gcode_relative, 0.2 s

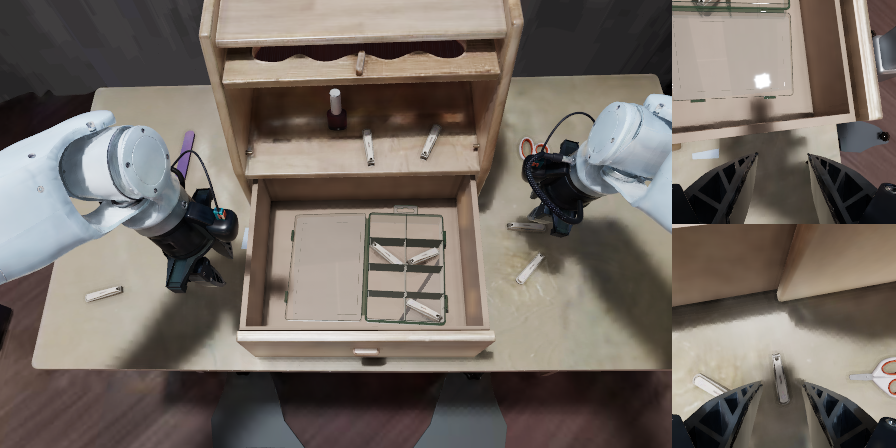R 509 -298 111, 12 18 -98, 98 -20 8, 30. L 374 197 178, -14 -24 -96, -99 10 12, 39. Camera 150 -9 867, 39 5 -92, 2 -100 -5

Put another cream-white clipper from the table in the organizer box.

T1 G91 G1 X0.3 Y-1.1 Z-4.1 A-0.1 B0.6 C1.1 S30.0
T2 G91 G1 X1.1 Y30.1 Z-6.6 A0.7 B-0.7 C3.2 S39.9
